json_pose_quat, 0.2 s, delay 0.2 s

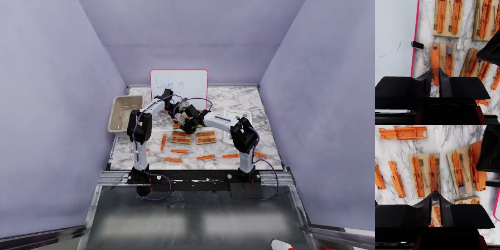R 291 39 61, 9 53 -85, 99 -16 1, 19. L 412 90 65, 9 -66 -74, -99 -15 1, 18. Camera -169 40 957, 49 0 -87, -1 -100 0
{"right": {"position": [0.291, 0.039, 0.061], "rotation": [0.178, -0.731, -0.624, -0.212], "gripper": 0.019}, "left": {"position": [0.412, 0.090, 0.065], "rotation": [0.236, 0.708, -0.608, 0.270], "gripper": 0.018}}

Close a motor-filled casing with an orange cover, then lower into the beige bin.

{"right": {"position": [0.289, 0.044, 0.053], "rotation": [0.187, -0.722, -0.631, -0.212], "gripper": 0.000}, "left": {"position": [0.415, 0.086, 0.064], "rotation": [0.255, 0.702, -0.605, 0.277], "gripper": 0.000}}
